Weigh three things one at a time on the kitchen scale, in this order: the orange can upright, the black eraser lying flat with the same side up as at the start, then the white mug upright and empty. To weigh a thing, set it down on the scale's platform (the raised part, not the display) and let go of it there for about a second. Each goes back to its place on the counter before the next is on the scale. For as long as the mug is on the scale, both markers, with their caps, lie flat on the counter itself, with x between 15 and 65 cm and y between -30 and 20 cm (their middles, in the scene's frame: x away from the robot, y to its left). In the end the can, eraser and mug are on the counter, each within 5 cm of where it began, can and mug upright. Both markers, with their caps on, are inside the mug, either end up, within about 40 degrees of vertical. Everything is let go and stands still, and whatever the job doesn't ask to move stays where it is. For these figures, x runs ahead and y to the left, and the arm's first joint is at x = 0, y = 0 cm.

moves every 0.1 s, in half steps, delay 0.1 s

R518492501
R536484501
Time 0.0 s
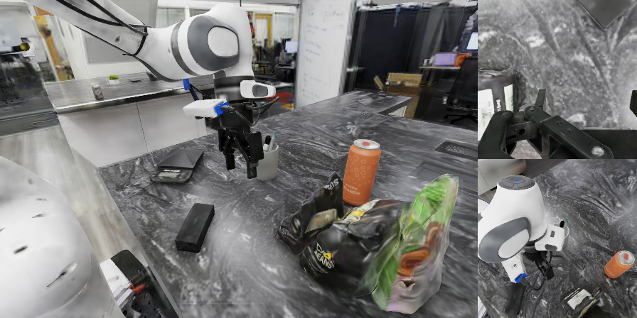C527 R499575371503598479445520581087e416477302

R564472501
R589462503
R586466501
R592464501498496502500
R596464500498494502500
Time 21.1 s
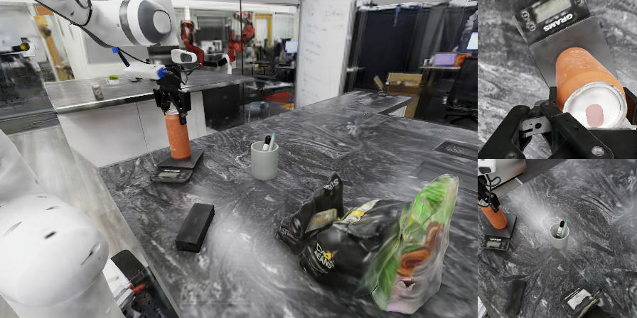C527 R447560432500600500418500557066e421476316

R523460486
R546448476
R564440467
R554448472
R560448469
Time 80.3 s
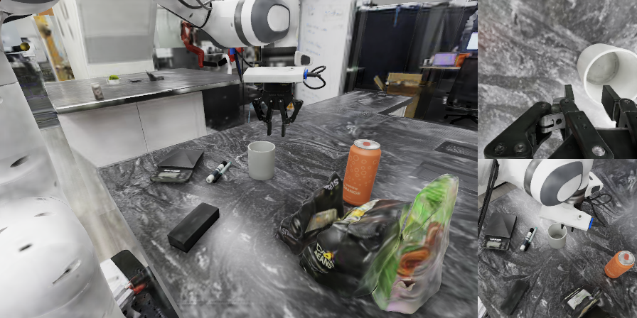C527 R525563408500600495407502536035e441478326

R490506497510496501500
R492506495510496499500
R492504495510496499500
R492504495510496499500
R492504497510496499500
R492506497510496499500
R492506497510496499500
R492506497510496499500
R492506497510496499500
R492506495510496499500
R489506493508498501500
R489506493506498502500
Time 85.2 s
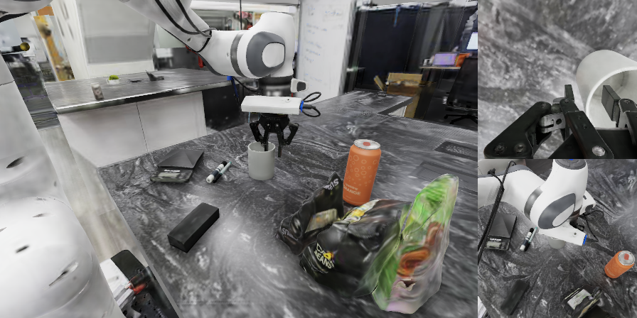C527 R523579407500600500406500534035e441478326

R505506508
R505506508
R505504508
R505504508
R504504506
R504502506
R504500506
R504500506
R504500506
R504500506
R504500506
R504500506
R504500506
R504500506
R504498504
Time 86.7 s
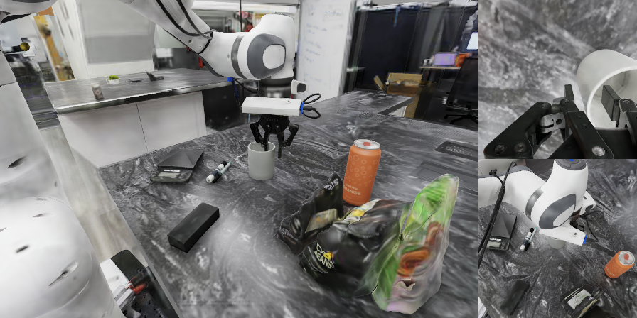C527 R523579407500600500406500534035e441478326

R502498504
hold
hold
hold
hold
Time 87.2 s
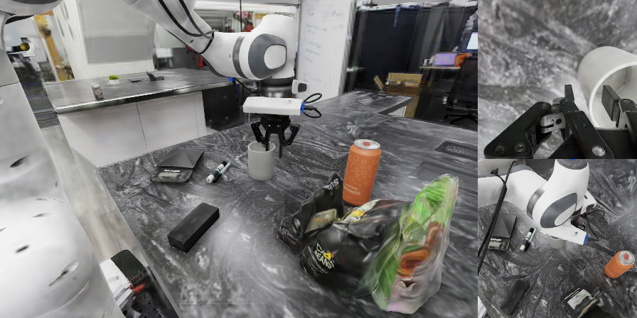C527 R524579408500600500406500534035e442479327

hold
R498498498500500500464
R498500498498500500464
R498500498498500500467
R498500496498500500477
R498500496498500500486
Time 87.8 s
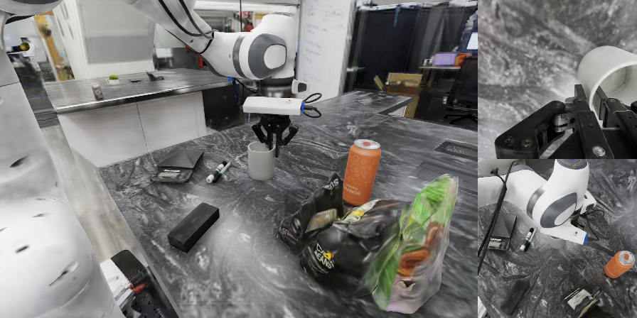C527 R524579408500600500406500534007e442479327

R498500496498500500493
R498500496498500500493
R498500496498500500493
R498500496
R498500496
R498500496
R498500496
R498488496
R498476496
R482468501
R471458508
R447450518
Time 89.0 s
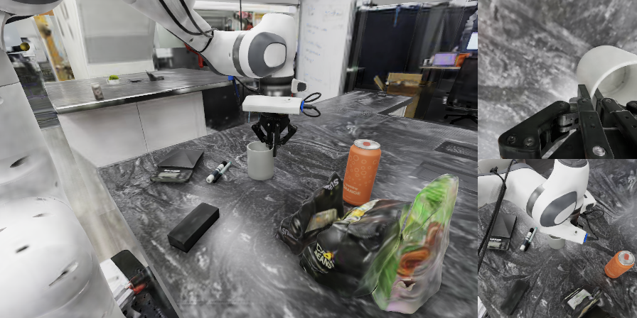C527 R522578408499600499406499534007e441478326

R426444524
R431450520
R423454518
R419460514
R419466510
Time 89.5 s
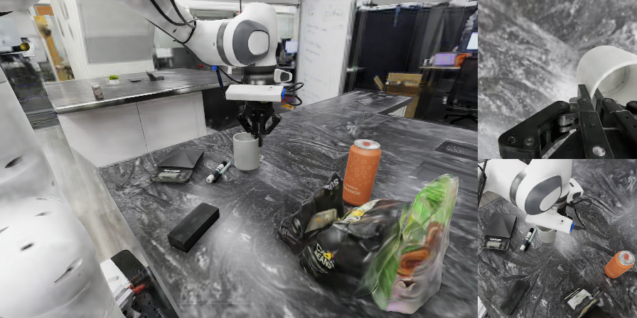C527 R510572415499600499406499533007e437477325

R413468511
R407470511
R413472511504504498493
R409474513504504500493
R405474514504504500493
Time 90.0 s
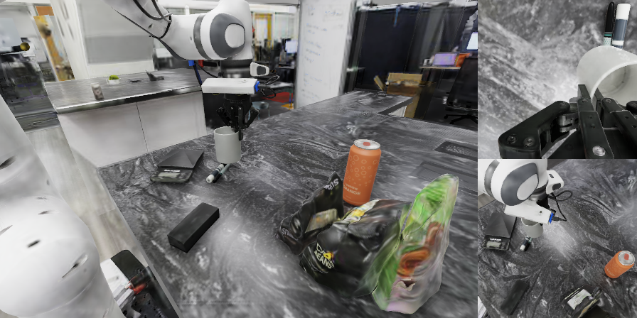C527 R495569420500600498405500533007e432477322

R411476513504504500493
R407478515504504500493
R405480516504506500493
R411482513504506500493
R409484513504504500493
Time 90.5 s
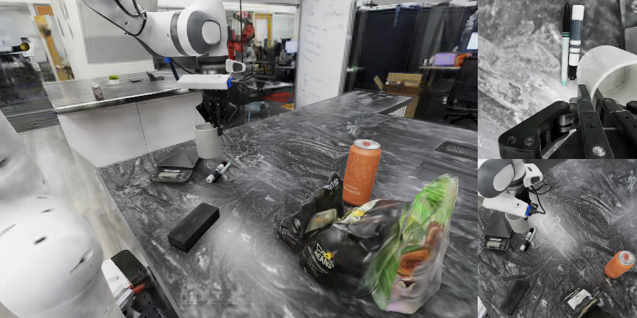C527 R479567425500600498406501533007e428476320

R407486515504504500493
R415488513504504502493
R417492513504504502493
R427496510504504500493
R436498507504506500493
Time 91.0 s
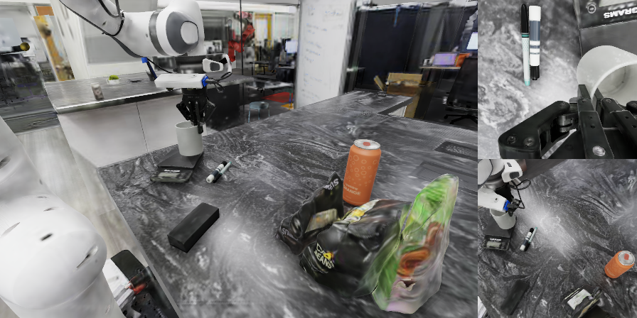C527 R465567429500600498405500532007e425476319

R456496501504506500493
R468500501506504500493
R476504500506504500493
R480506502506504500493
R484510501506504500493
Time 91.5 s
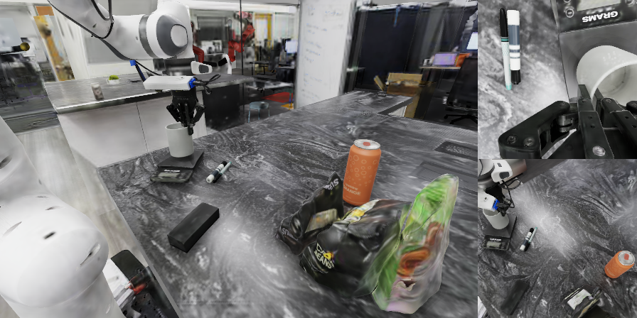C527 R457568430500600497405501533007e424476320

R490512503508504499493
R494514504508504499493
R496516506508504499493
R497516508508504499493
R497514508508504499493
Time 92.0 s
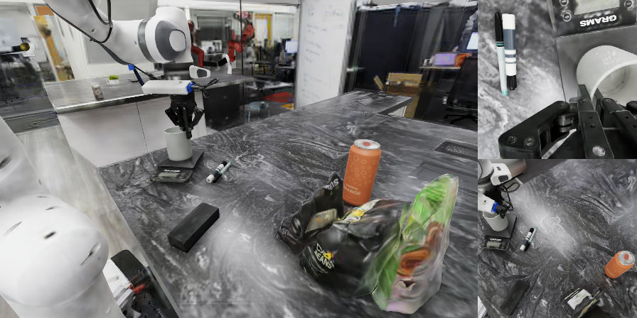C527 R456571430500600496406501533007e424476320

R497510508508504499493
R497510508508504499493
R497510508508504499493
R497510508508504499493
R496510506508504499493
R496510506508504499493
R496508502506504500493
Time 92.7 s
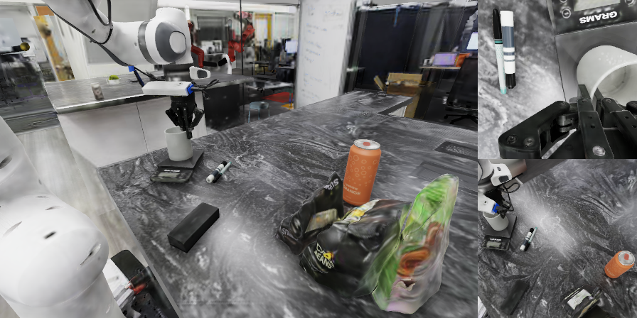C527 R456571431500600498406501533007e424476320

R496508500
R496508500
R496508500
R498504500
R500500498
R500500496502502500529
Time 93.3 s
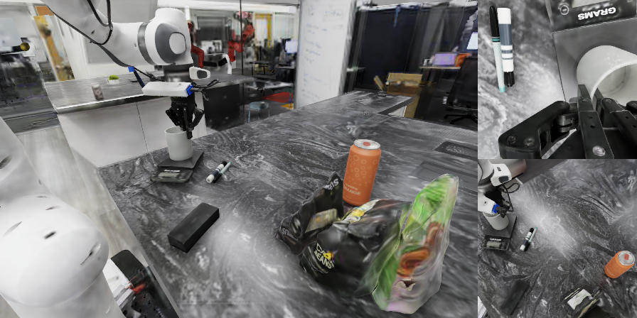C527 R456572431500600499406500534007e424476319

R500500496502500500529
R500500496502500500528
R500496498502500500519
R500494498500500500510
R500494498
